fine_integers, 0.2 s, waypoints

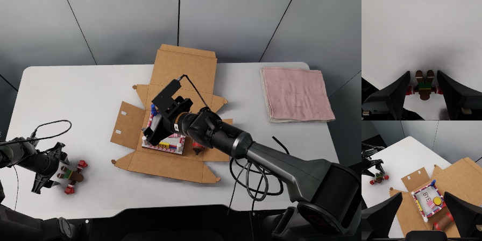R 307 37 205, 45 49 -74, 74 -67 0, 99. L 198 375 16, -3 -12 -99, 95 -33 1, 63. Camera 6 3 859, 41 -5 -91, -4 -100 3
30657,3652,20548,-24591,-10928,-9468,9942,19831,37522,1620,24914,17736,-1421,6296

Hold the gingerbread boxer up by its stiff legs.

30357,3399,20969,-24111,-11736,-10251,9953,19834,37518,1716,24840,17819,-1427,6374
